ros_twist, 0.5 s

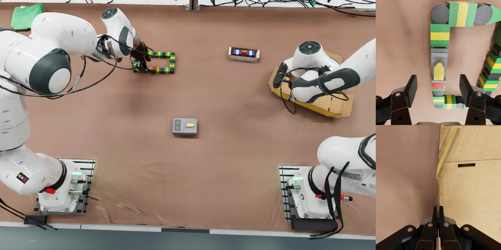R 387 -494 53, -8 -21 -97, 90 -43 2, 4. L 556 206 56, 1 -25 -97, 100 -1 1, 62. Camera -142 -15 1094, 35 1 -94, 2 -100 -1

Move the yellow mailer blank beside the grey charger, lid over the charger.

right_twist: {linear: {x: 0.088, y: 0.037, z: -0.001}, angular: {x: -0.01, y: 0.00, z: -0.70}}
right_gripper: {position: 0.000}
left_twist: {linear: {x: -0.005, y: -0.003, z: 0.003}, angular: {x: 0.00, y: 0.00, z: 0.00}}
left_gripper: {position: 0.062}
